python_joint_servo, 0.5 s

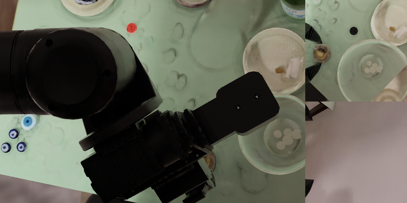R joints 9 -9 -17 -116 10 46 39, 471 -348 167, 79 19 -59, 24 -97 2, 94. L joints -35 20 -83 -97 111 61 76, 171 -7 29, -1 0 -100, -76 -65 1, 34. Camera 183 -173 859, 6 27 -96, 21 -94 -25
right.servo_j([0.160, -0.159, -0.304, -2.022, 0.173, 0.803, 0.678])
right.gripper.move(0.094)
left.servo_j([-0.617, 0.352, -1.449, -1.691, 1.934, 1.069, 1.323])
left.gripper.move(0.034)

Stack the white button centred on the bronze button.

left.servo_j([-0.818, 0.429, -1.506, -1.727, 1.790, 1.306, 1.000])
left.gripper.move(0.027)
